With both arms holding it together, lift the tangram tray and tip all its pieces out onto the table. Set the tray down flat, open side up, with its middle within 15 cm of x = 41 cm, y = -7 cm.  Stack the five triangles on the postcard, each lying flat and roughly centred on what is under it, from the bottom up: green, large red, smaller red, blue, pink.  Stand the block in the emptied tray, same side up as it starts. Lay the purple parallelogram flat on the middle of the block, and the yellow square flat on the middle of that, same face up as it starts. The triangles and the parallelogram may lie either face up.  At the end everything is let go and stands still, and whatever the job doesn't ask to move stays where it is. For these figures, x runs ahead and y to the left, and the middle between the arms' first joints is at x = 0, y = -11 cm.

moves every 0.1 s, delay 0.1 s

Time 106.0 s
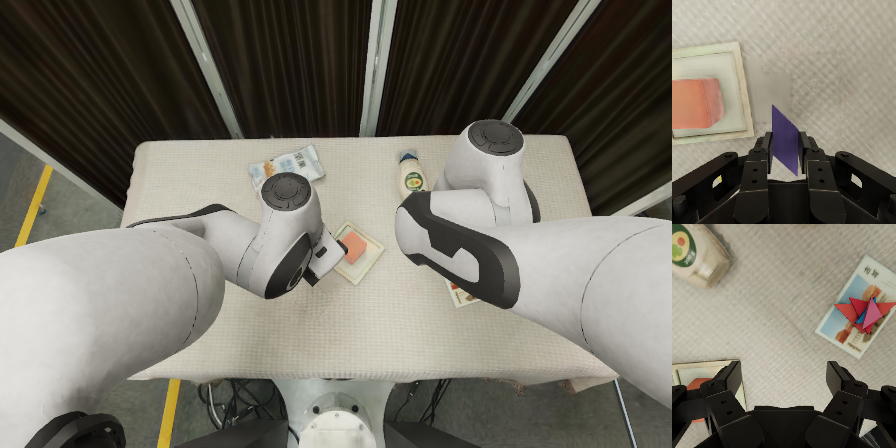C566 R550684326500600500572500431075e555552231 L483699318500600500431500428022e446556243

R516499497 L531498516499489501490
R513500497 L527500515499490501490
R511499497 L524500514500490501490
R510499497 L520501512500489500490
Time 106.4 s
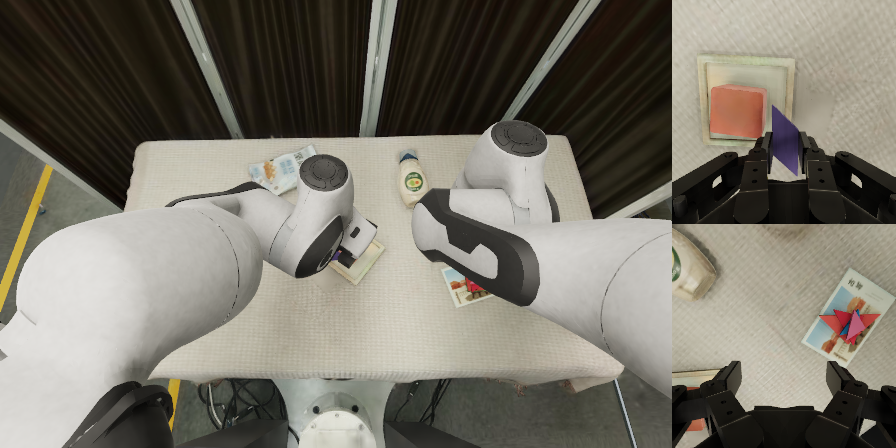C566 R557684326500600500572500431075e557551231 L495698324500600499443499418022e450560247

R509499497 L517502509500490500490
R505500498 L509502506500494500490
L508502505500494500490
L509502505499492500490
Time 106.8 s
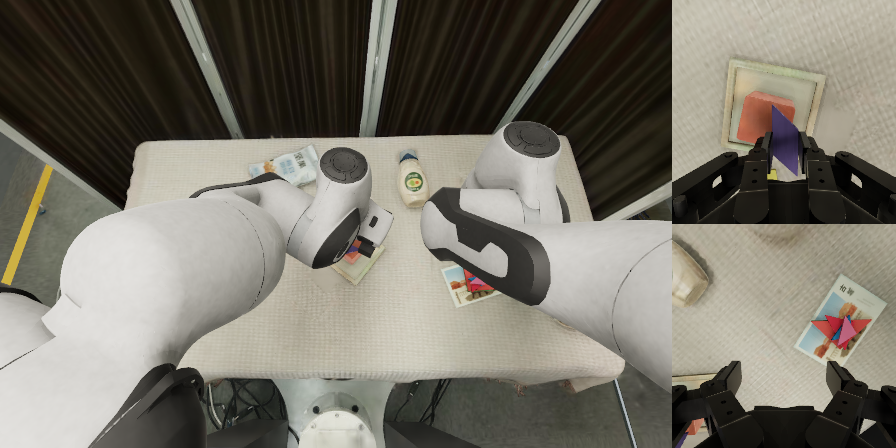C566 R560683325500600500572500431075e557551230 L501699328500600500454500411022e454562250

L510502505499494500490
L507504503500495500490
L504504503500496500490
L506504503500496500490
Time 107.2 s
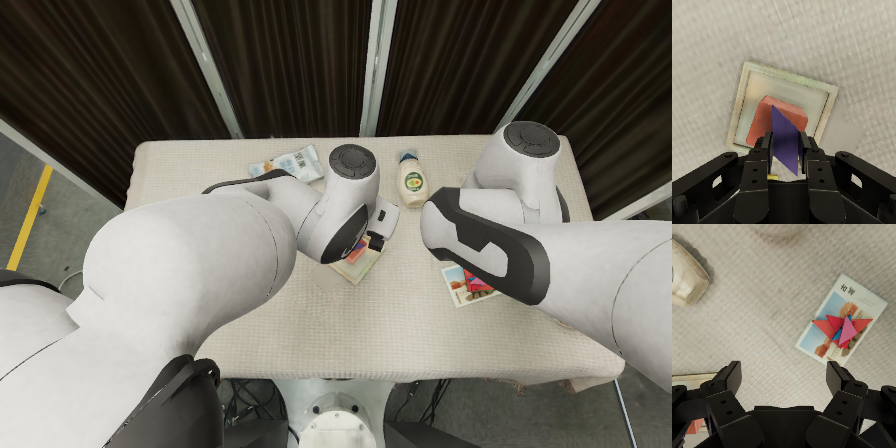C566 R560683325500600500572500431075e557551230 L504700329500600499462499407022e455564252

L505502503
L503503501
L501505501
L502506501
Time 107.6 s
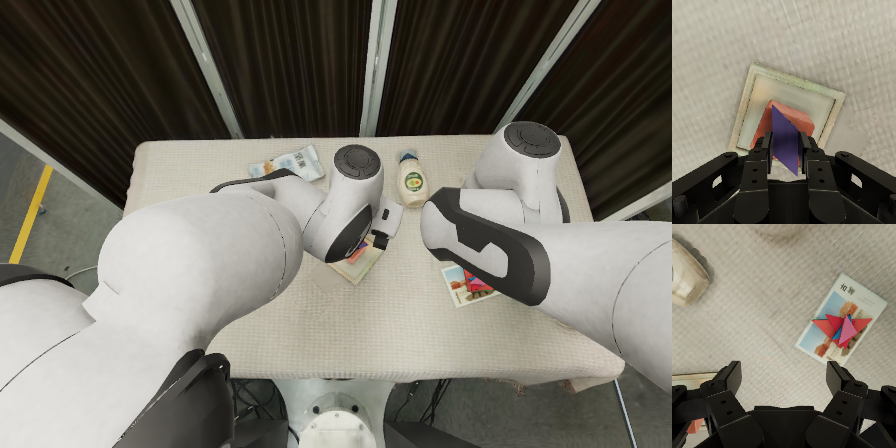C566 R560683325500600500572500431075e557551230 L506701330500600500465499406022e457565253

L502504502
hold
hold
hold
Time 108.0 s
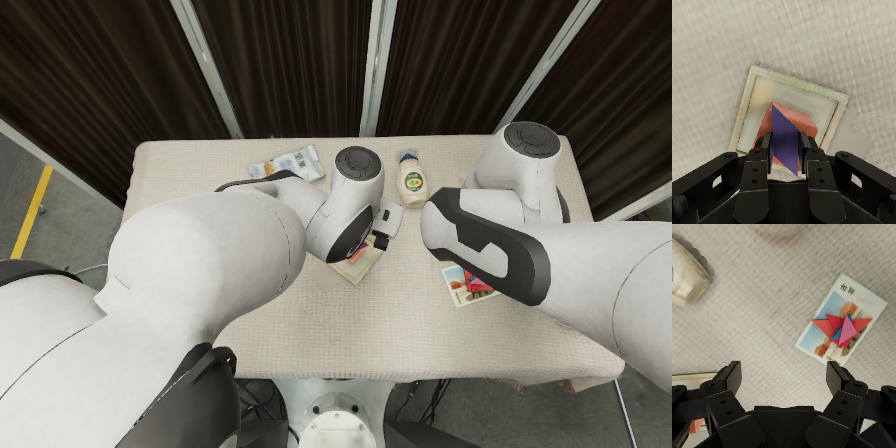C566 R560683325500600500572500431075e557551230 L506703330500600499465499406022e457566254

hold
L500500500500500500525
L500500500500500500525
L500500500500500500525
L500500500500500500517
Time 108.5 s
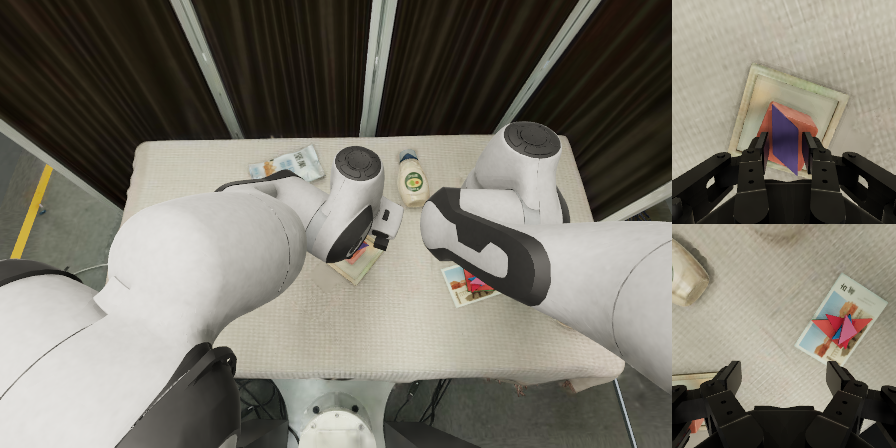C566 R560683325500600500572500431075e557551230 L506703330500600499465499406035e457566254

L500500500500500500508
hold
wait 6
L496491503
L492483506
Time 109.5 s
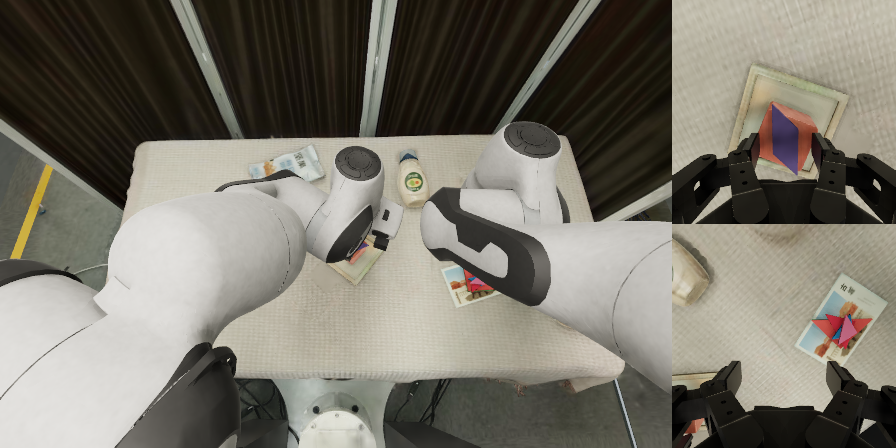C566 R560683325500600500572500431075e557551230 L506702330500600500465499406047e457566254

L482482510
L477490512
L473502515
L473506517
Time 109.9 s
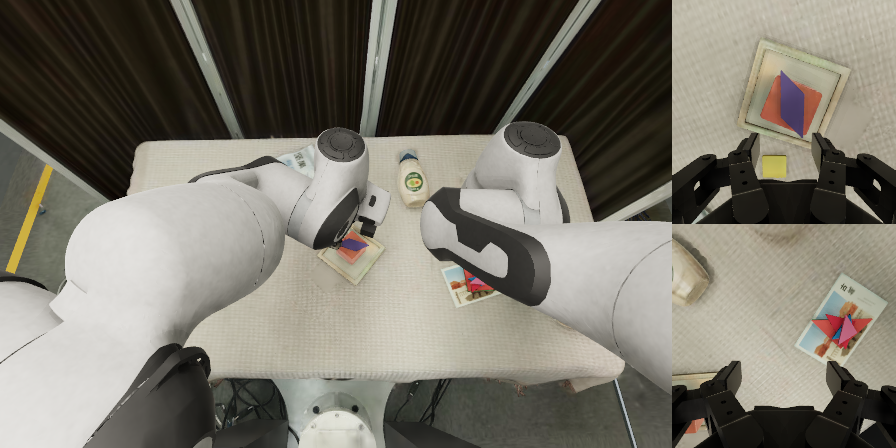C566 R560683325500600500572500431075e557551230 L498697335499600500465499406047e453564253

L477510516
L480513514
L486515510
L488514509
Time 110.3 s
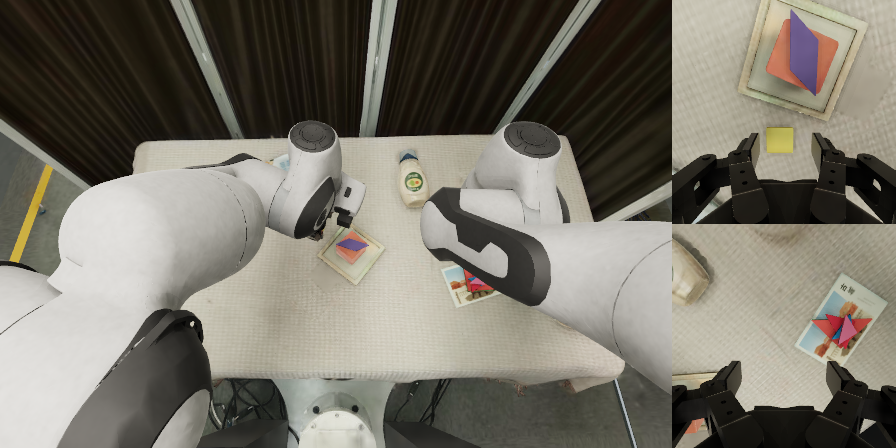C566 R560683325500600500572500431075e557551230 L488701341499600499465499406047e451566257

L494507505
L496507503
L497508502
L496510503
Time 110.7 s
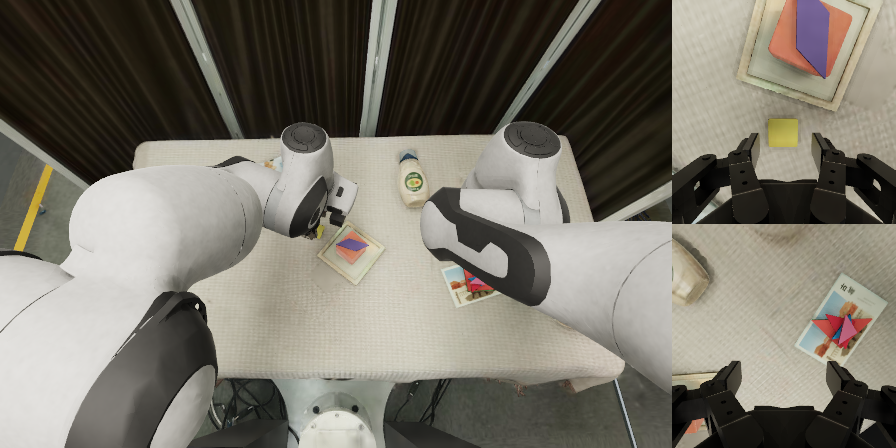C566 R560683325500600500572500431075e557551230 L485705343499600499465499406047e451568260

L497509503
L499506502
L499506501
L499505501
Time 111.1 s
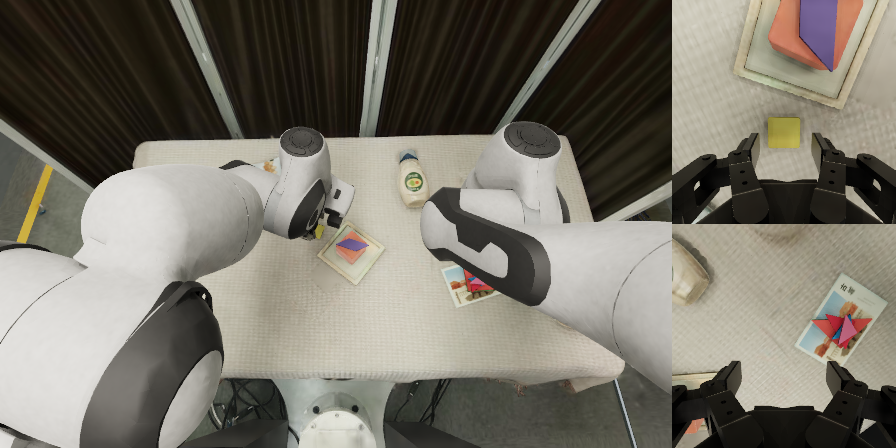C566 R560683325500600500572500431075e557551230 L484709344499600499465499406047e451570262

L499505501
L500506501
L500507501
L500504501
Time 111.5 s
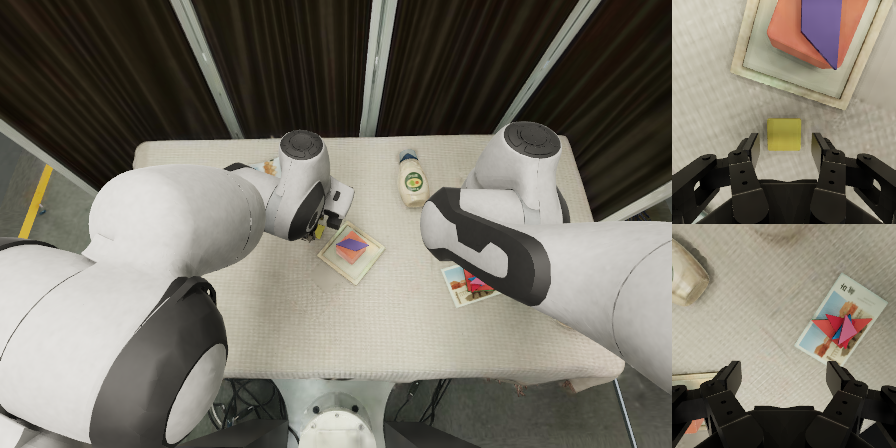C566 R560683325500600500572500431075e557551230 L484711344500600499465499406047e452571263

hold
hold
hold
hold
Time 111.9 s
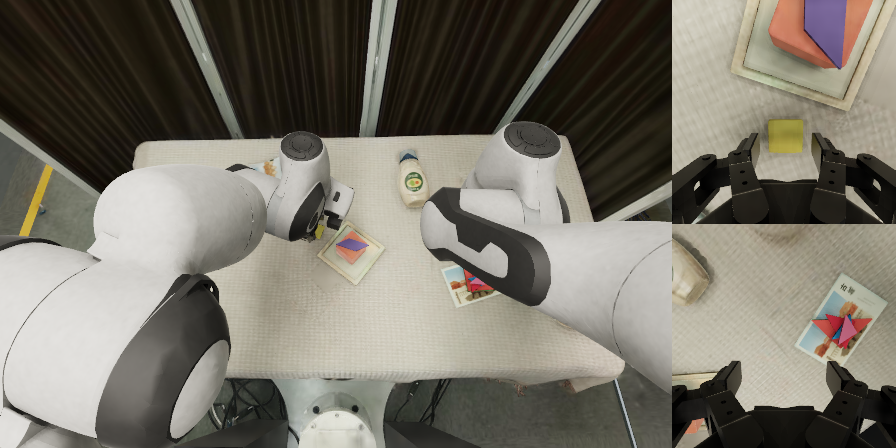C566 R560683325500600500572500431075e557551230 L484712345500600499465499406047e452572264

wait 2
L499503500
L499506500
L499508501
L501508501
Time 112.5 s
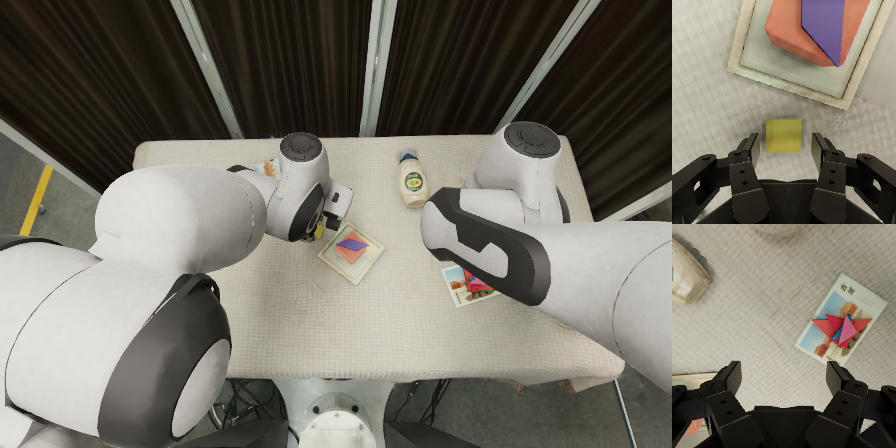C566 R560683325500600500572500431075e557551230 L483713344500600499465499406047e452572264

L501506502
L501505502
L501505502
L500504501
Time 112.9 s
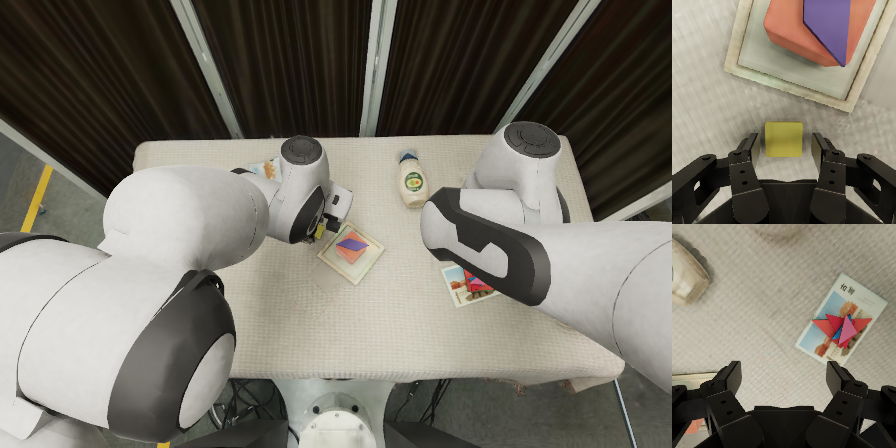C566 R560683325500600500572500431075e557551230 L484715344500600499465499406047e452573265

L500502501
L501500501
L501500501
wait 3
L500501501500500500460
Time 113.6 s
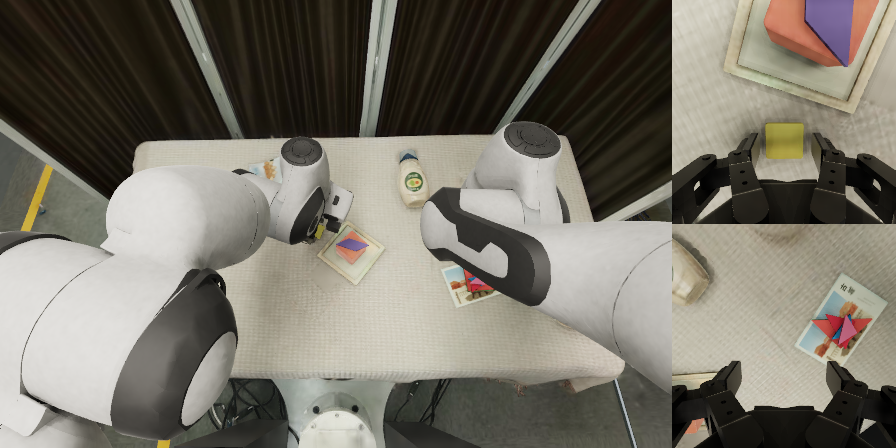C566 R560683325500600500572500431075e557551230 L484715344500600499465499406047e453574265

L500501501500500500460
L500501501500500500460
L500500500500500500465
L502488498500500500468
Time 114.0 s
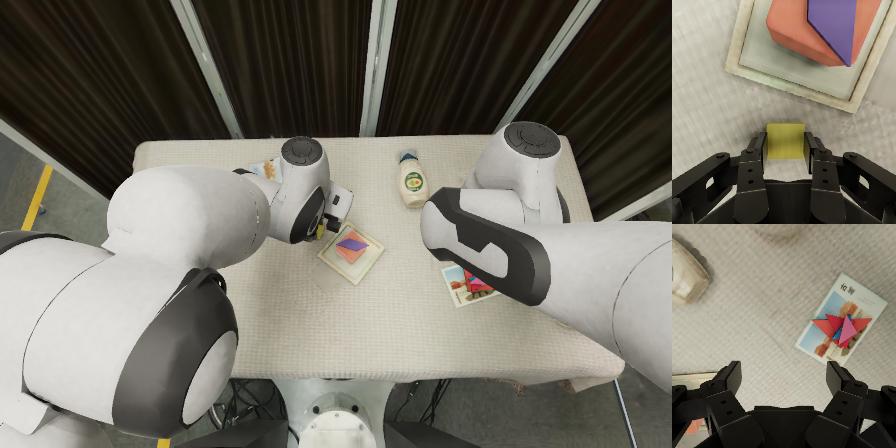C566 R560683325500600500572500431075e557551230 L484715345500600499465499406032e452573265

L503475497500500500468
L508466493500500500468
L512469489
L519478485
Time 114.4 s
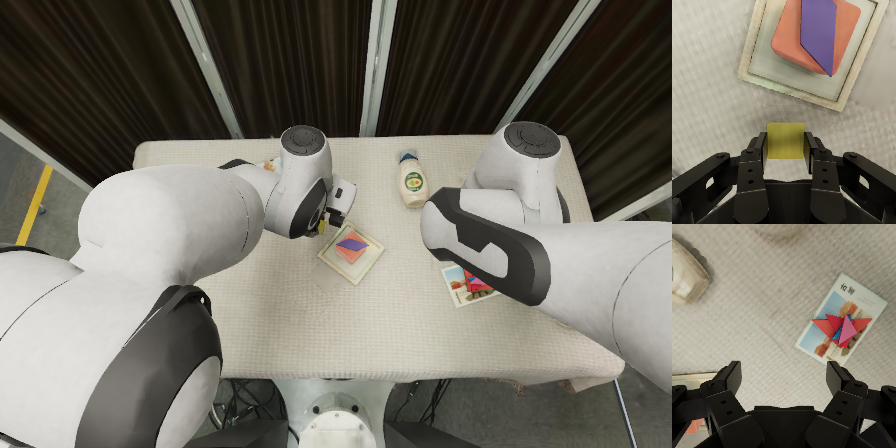C566 R560683325500600500572500431075e557551230 L486705344500600500465500406032e451569260

L522481484
L522485484
L520489485
L518496487
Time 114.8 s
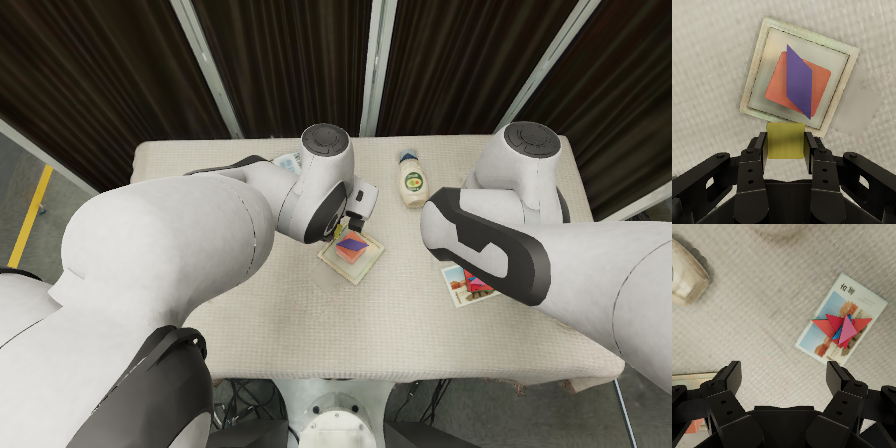C566 R560683325500600500572500431075e557551230 L496698337500600500465500406032e453565254

L516498488
L508499493
L506500494
L506501495
